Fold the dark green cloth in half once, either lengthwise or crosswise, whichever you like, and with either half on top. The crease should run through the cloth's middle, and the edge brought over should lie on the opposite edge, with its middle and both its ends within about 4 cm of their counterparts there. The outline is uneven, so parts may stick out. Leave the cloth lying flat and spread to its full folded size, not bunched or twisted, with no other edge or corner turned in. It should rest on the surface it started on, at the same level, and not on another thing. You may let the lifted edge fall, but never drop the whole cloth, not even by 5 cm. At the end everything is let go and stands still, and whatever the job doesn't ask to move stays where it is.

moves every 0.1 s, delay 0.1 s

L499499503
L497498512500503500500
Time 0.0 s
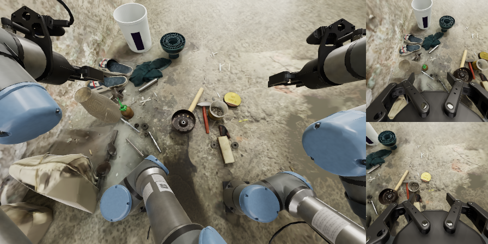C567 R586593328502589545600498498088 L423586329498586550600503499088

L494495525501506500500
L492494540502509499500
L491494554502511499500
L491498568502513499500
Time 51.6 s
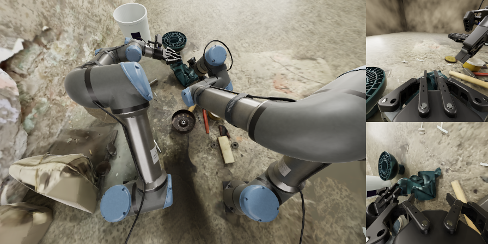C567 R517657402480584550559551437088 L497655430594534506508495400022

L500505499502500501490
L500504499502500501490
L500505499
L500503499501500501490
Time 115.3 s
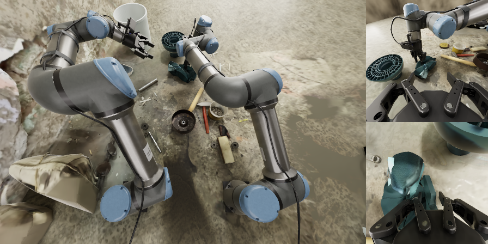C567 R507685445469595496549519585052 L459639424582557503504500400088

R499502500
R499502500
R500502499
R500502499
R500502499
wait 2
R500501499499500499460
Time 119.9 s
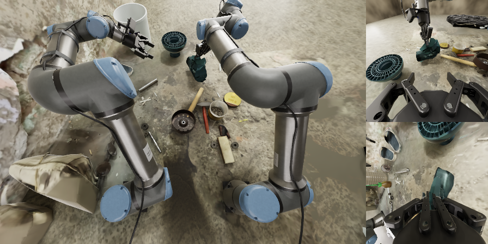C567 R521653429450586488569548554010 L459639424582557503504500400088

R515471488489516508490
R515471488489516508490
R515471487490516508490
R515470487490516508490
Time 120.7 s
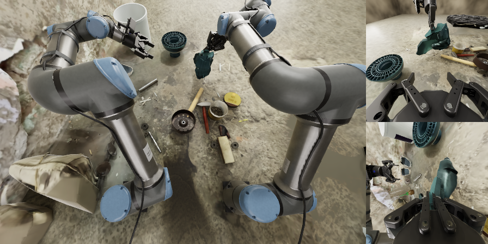C567 R531633420430571490570571510010 L459639424582557503504500400088

hold
hold
hold
hold
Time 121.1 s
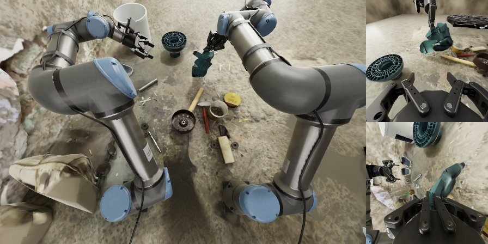C567 R531633420430571490570571510010 L459639424582557503504500400088

hold
hold
hold
hold
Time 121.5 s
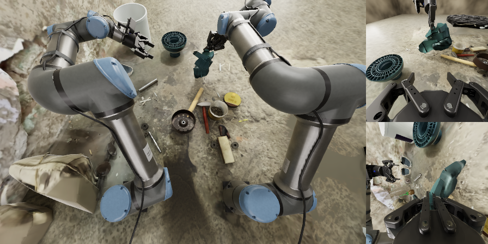C567 R531633420430571490570570510010 L459639424582557503504500400088

hold
hold
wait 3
R501502501502497494491 L504504500500499500491
R502504501504493487491 L507507500500499499491
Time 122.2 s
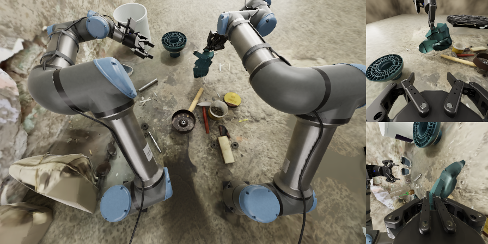C567 R531633420430571490570570510010 L459639424582557503504500400088

R502505501505490482491 L511510499500498499492
R502505501505490481491 L511508499
R502504502505491481491 L511509499500498499500
R502504502505491481491 L511507500
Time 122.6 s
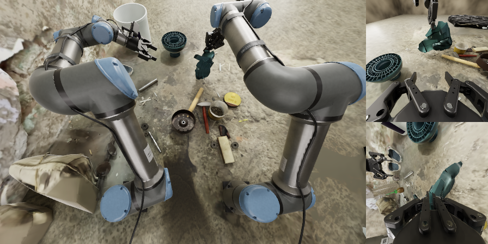C567 R532635421449585488582553523010 L462643424583556504506500400079

R502504502505491482491 L511508500500498499500
R502504502505490482491 L511508500
R502504503506488484491 L511508499501498499500
R502503504506486486491 L511508499
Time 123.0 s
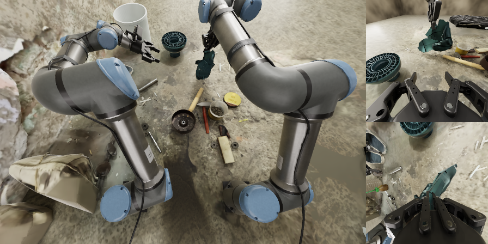C567 R533636421471595489588531536010 L466647424583555506507500400079

R502503504506484490491 L511509499500498499500
R501502504506482492491 L511508500
R501502504506481493491 L511509500500498499500
R501501504507481493491 L511509500
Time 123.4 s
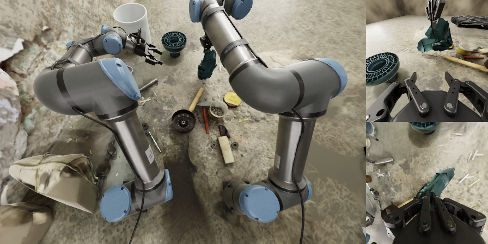C567 R533637423484598492583518553010 L469650424583555508509500400079

R502500504507481493491 L511510500500498499500
R501499504507481493491 L511509500500498499500
R501499505506480493491 L511510499
R501500505506481493491 L511510499500498499500
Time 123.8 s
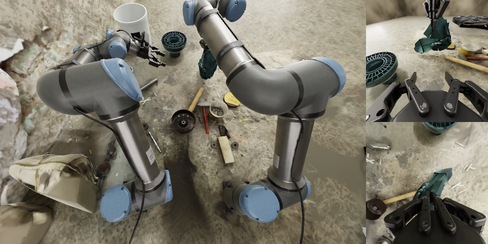C567 R534638425496600498566504575010 L474654424584554510512500401079

R502499506506480495491 L511510499
R501499505505480496491 L511511500500498499500
R501498505504479498491 L511510500
R500499504503479499491 L511511500500498499500
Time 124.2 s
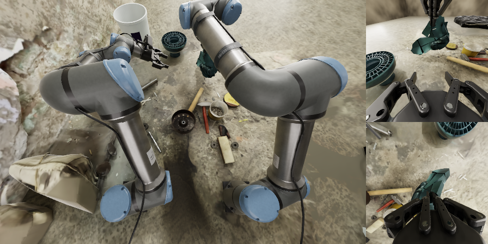C567 R534638426502600504548496587010 L477657424584553511513500401079

R500499504503479500491 L511511499
R500499504503479500491 L511511499500498499500
R501499504503479500491 L511511499500498499500
R502498504503480500491 L510511500
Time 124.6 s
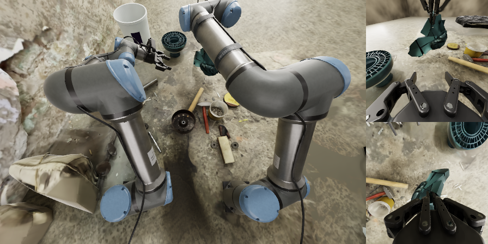C567 R534639428501600508520492598010 L482661424584552514516501401079

R502498502502487500491 L507507500
R501498502502488500491 L506506500500499499500
R501498502502488500491 L507506499
R501498503502486500491 L507508499
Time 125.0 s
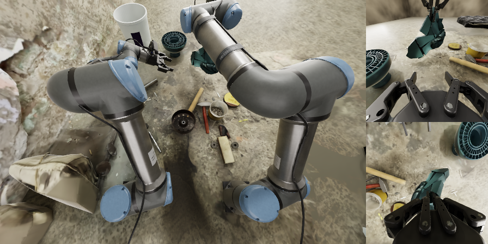C567 R534639429499599510504490599010 L484663424584552515517501401079

R501498503502488501491 L507507499500499499500
R501499503502488501491 L506507500
R501499502502489500491 L506506500
R501498502502490500491 L505505500
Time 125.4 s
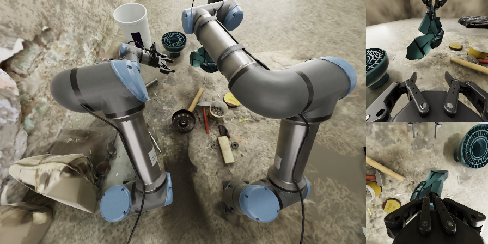C567 R534639430497599512487487598010 L486666424585551516518501402079

R501498501501492500491 L505504499500499500500
R501499501501492500491 L505505499
R502498501501493500491 L504505499
R501499502501493500491 L504503500500499499500
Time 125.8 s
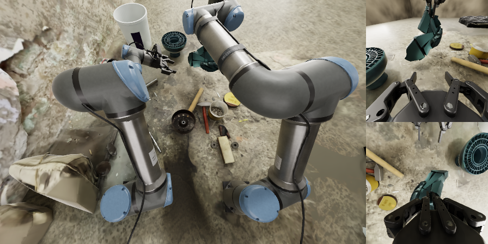C567 R534639431496599513474486596010 L488668424584551517519501402079

R501498502501494501491 L503503500
R501498501501494500491 L503503500
R501499501501496500491 L502503500
R501500500501496500491 L503502499
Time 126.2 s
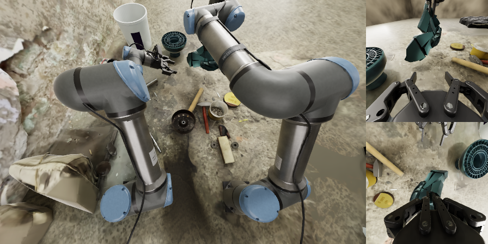C567 R534639431494599514468485593010 L489668424585550518520501402079

R501499501501497500491 L503503499
R501498501501496500491 L503503499
R501498501501496500491 L502502500
R501499501501496500491 L502502500
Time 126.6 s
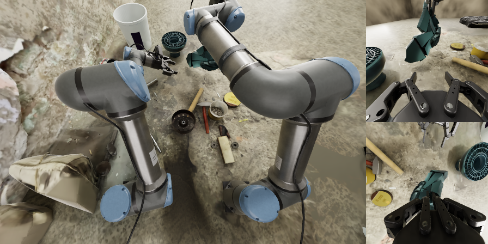C567 R534639431494599515462484591010 L490669424585550518520501402079

R501499501501496500491 L502502500
R501498501501496500491 L502503500
R501498501500496501491 L502502500500499499500
R501499501500497501491 L503503499
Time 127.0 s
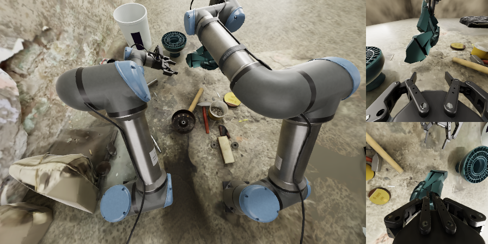C567 R534639432493599515457483589010 L491670424585550518520501402079

R502499501501497500491 L503502499
R501500500501497500491 L502502499
hold
R500498500
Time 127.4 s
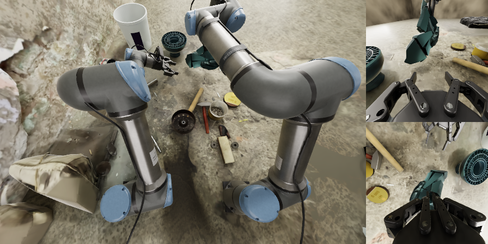C567 R534639432492599515454483587010 L491670424585550518521501402079

R501498501
R501498501
R501498500
hold
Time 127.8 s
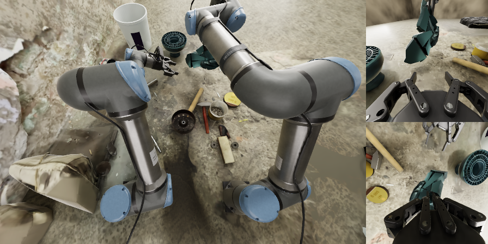C567 R534639432492598515454483587010 L491671424585549518521500402079

hold
hold
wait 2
R500500500500499500491 L501497500499503501500
R500500500500497500491 L502493499498506503500
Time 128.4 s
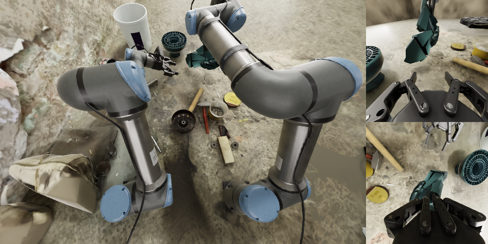C567 R534638432492598515454482587010 L491671424585549518521500402079

R500500500500494500491 L503490500497509504500
R500500500500492500491 L502489499497509504500
R500500500500489500491 L502487500498509503500
R500501500500487499491 L502490499498508503500
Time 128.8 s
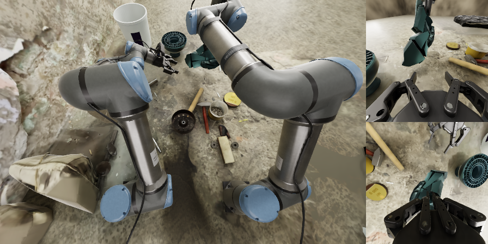C567 R534638432490598515447482583010 L492668423584553508511497401079

R500502500499491499491 L502493500499506502500
R499502500499490500491 L501494500499505502500
R499501500499489500491 L501494500499505502500
R500501500500487500491 L501493500499506502500
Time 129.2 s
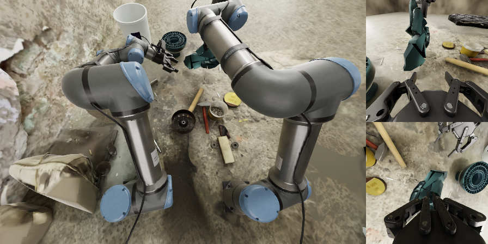C567 R534638432489599513437483575010 L493665423583556500503495400079

R500501501500488500491 L501494500498506502500
R500502500500489500491 L501494500498505502500
R500502500500489500491 L501494500499505502500
R500501500500490500491 L501495499499504502500
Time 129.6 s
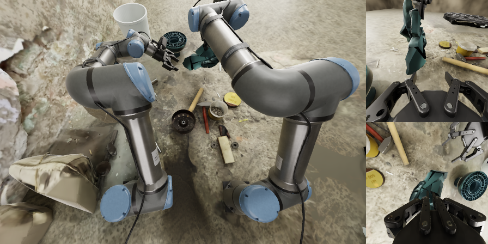C567 R534638432487598512426483565010 L494663423581558493496493400079

R500501500500491500491 L501495500499504502500
R499501500500491500491 L501495500499503501500
R500502500500492500491 L501496500500503501500
R500501500499492500491 L500496500500503501500
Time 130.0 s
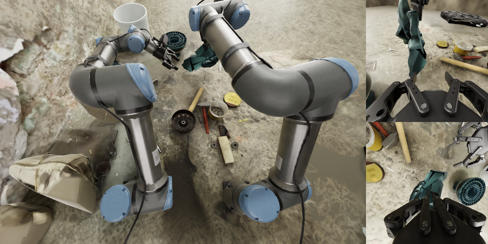C567 R534638432486598510419482556010 L494661423580559488492491401079

R500501500499494500491 L500497500499503501500
R500501500500494500491 L500496500
R500502500500496500491 L500498500500502501500
R500502500500495500491 L500497500
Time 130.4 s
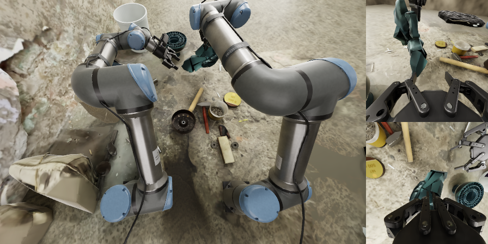C567 R534638432485598509415482549010 L494661423579559485489490401079

R500500500500495500491 L500496500500503501500
R500501500500494500491 L501497500
R500501500500494499491 L501496501499503501500
R499501500499494499491 L501497500
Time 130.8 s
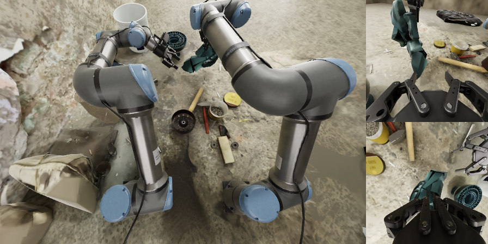C567 R534638432484598508412482543010 L495660422578560483486490401079

R500502500499494500491 L500496500499503502500
R499501500500494500491 L500497499
R500502500500495500491 L500497500500503501500
R500501500500491500491
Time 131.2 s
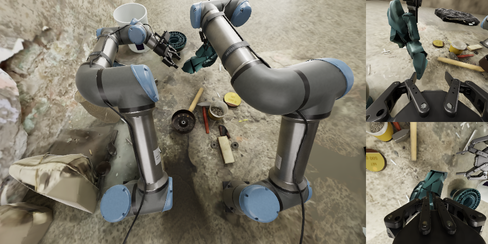C567 R534638432484598506409483536010 L495659422577561480484488402079

R499500500500485500491
R499501500500482500491
R500502500500484500491
R500502500499488500491
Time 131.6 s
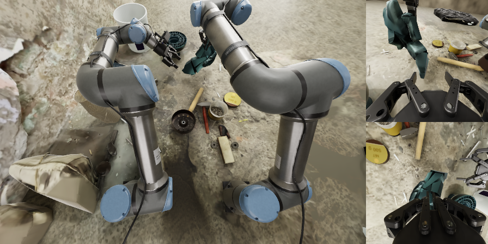C567 R534638432483598504404483520010 L495659422576561479483489402079

R500501500500489500491
R499501500500493500491
R500501500500495500491
hold
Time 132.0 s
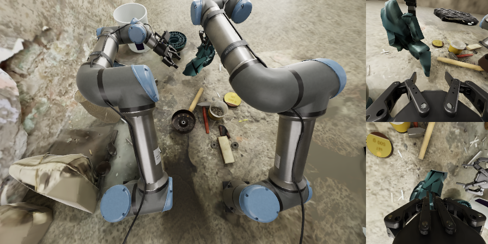C567 R534638432482598502402482508010 L495659422576561479483489402079

hold
hold
hold
L504503499500500500484
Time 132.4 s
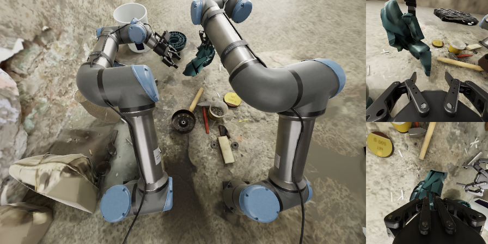C567 R534638432483598501402482507010 L495658422576561479483489402079

L509507499500500500484
L513510498500500500486
L514511498
L512511497
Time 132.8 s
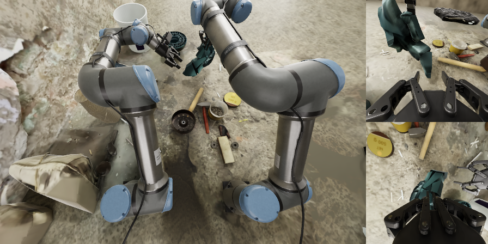C567 R534638432483598501402483507010 L498660422576561479482489402063

L512511497
L512511497
L512511497
L510510498
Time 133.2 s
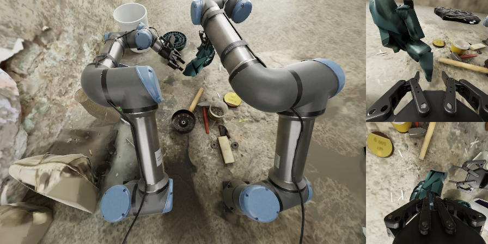C567 R534638432483598501402483507010 L502664421576561480482489402064

L509509498
L508508498
L507507498
L506507498
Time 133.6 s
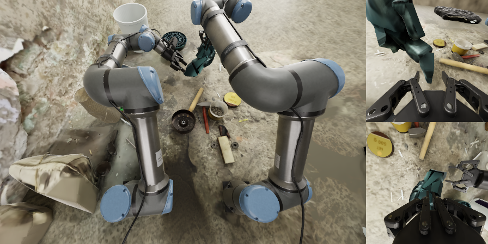C567 R534638432483598501402483507010 L505666421576561480482489402064

L506506498
L506506498
L506506498
L505506499
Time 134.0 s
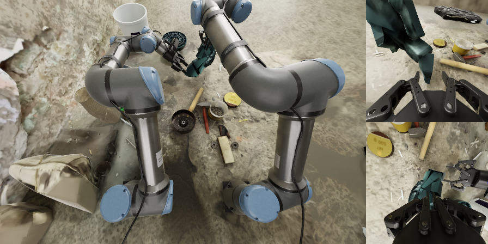C567 R534638432483598501402483507010 L507668420576561480482489402064

L505506498
L504505499
L504504499
L503503499
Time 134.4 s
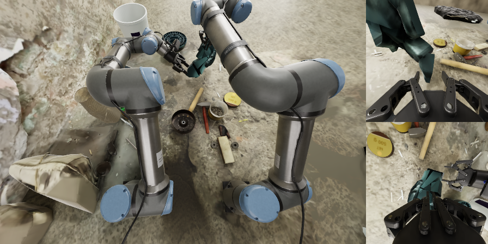C567 R534638432483598501402483507010 L508669420576561479482489402064

L503504499
L503504499
L503504499
L503504499
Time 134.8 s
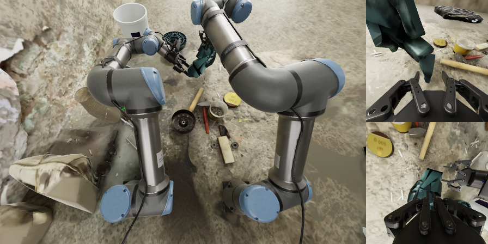C567 R534638432483598501402483507010 L509670420576561480482489402064

L503504499
L503503499
L502503499
L502504499
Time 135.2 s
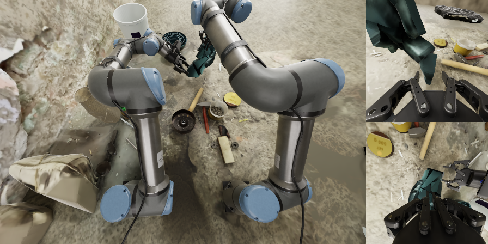C567 R534638432483598501402483507010 L510670420576561480482489402064

L503504499
L503504499
L503504498
L502503499
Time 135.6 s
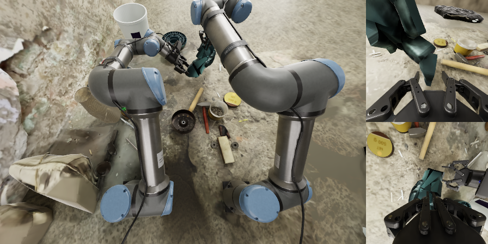C567 R534638432483598501402483507010 L511671420576561480482489402064

L501503499
hold
hold
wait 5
L500500500500499500460
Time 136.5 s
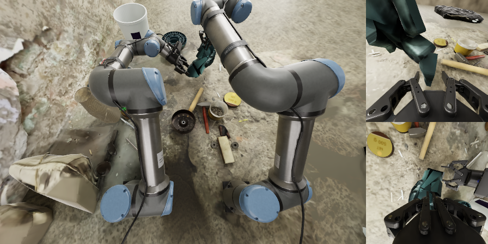C567 R534638432483598501402483507010 L511672420576561479482489402064

L500500500500499500460
L500499500500500500460
L500497500500500500460
L500498500500500500468
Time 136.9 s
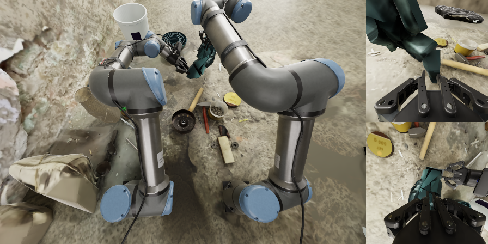C567 R534638432483598501402483507010 L511672419577561479483489402026

L500500500500500500480
L500499500500500500482
L500499500500500500482
L500500500500500500482
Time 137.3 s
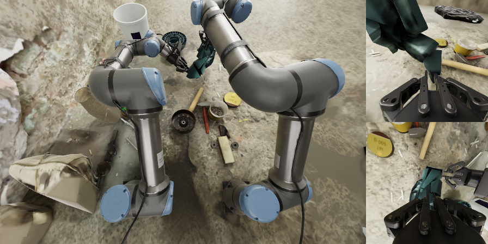C567 R534638432483598501402483507010 L511672419576561479483489402019

hold
hold
hold
hold
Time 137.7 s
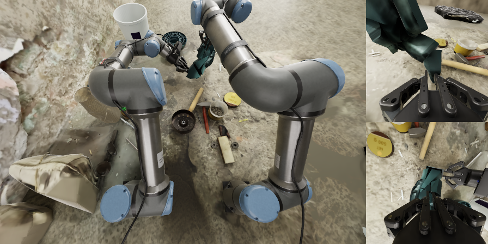C567 R534638432483598501402483507010 L511672419576561479483489402019

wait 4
R500500500499502500491 L499500500500499501490
R500500500499504500491 L498499500500498503490
R500500499498508501491 L496498499501497505490
R500501499498511502491 L496497499502496506490
R500499498497515502491 L495495499502495507490
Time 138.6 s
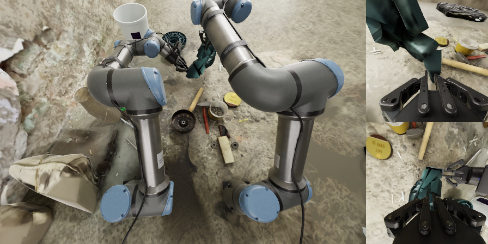C567 R534639432482598501403482513010 L510671420574564482486489402018

R500499498496517502491 L494494499502494508490
R499498498496518502491 L492492499503493510490
R499499498496518503491 L492492499503493510490
R499499499496518503491 L491491499503493510490
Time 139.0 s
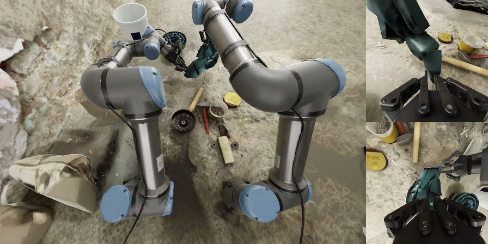C567 R534638431480598500408481534010 L507669419568573490495491401018

R499499498495518503491 L492490499502494509490
R499498498495518503491 L492489499503494509490
R499499498496518502491 L491489499503494509490
R498500498496518502491 L491488499503493510490
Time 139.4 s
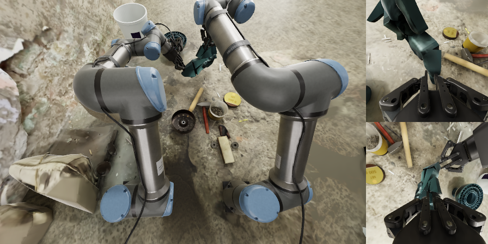C567 R533638431476597500419480555010 L503666419559581497504493400018

R498499498496519502491 L491487500503493510490
R497498498496518503491 L491487500503493510490
R498498498496518503491 L491487500503494509490
R499498499497511502491 L495492499501496506490
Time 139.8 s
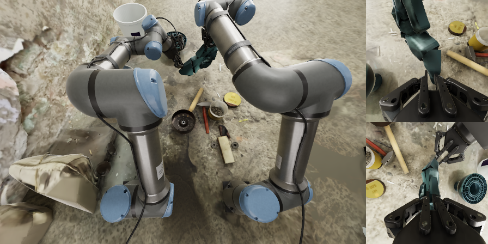C567 R533638430474596501434482573010 L499662419548587505513498401018

R500498499497512502491 L495491500501496506490
R500498498497513502491 L494490500502495507490
R500499499498512501491 L494490500502496506490
R500498499498511501491 L494491500502496506490
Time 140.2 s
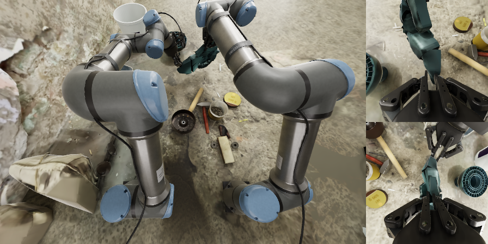C567 R532638430471596501448483584009 L497658419540591509519502402018

R499498499497513502491 L494490500502496507490
R500498499497512502491 L494490501502496507490
R500497499497512502491 L495490500501496506490
R500498499498513501491 L494489501502495506490
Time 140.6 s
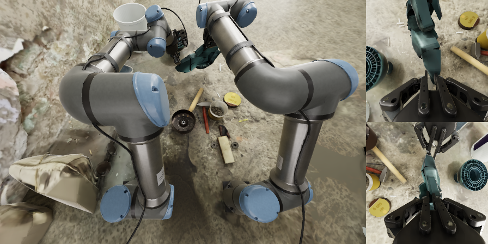C567 R531637430470595502460485591009 L495655420532594513524505403018

R500498499498512501491 L494488501502495506490
R500498499500507504491 L494488501503499507490
R499497499501503507491 L494488500503502508490
R500497499501503507491 L494488501503503507490
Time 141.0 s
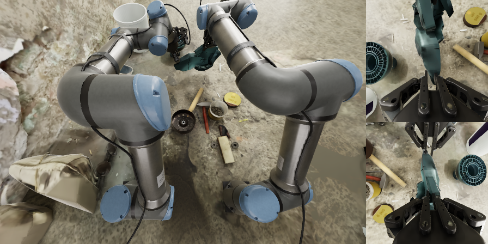C567 R531637429467594504472486595009 L492651420524596517527510404018

R501497499501503506491 L495487501503503507490
R500497499501503506491 L494487502503503507490
R500498499501503507491 L494485501504503508490
R500497499501503507491 L494485502504503507490
